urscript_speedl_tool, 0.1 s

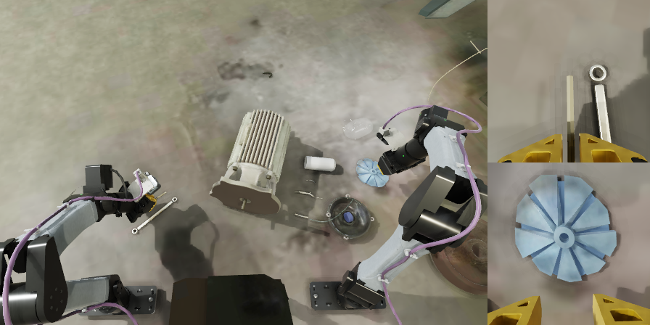R 455 792 390, -5 99 12, 93 0 37, 27. L -270 839 296, 50 79 36, 62 -3 -78, 6. Camera 886, 1 89 45, 100 -1 0

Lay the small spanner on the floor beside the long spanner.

speedl(in_tool([-0.003, -0.003, 0.003, 0.00, 0.00, 0.00]), a=5) # right
rq_move(180) # right
speedl(in_tool([-0.073, -0.005, 0.012, 0.01, -0.03, -0.06]), a=5) # left
rq_move(255) # left
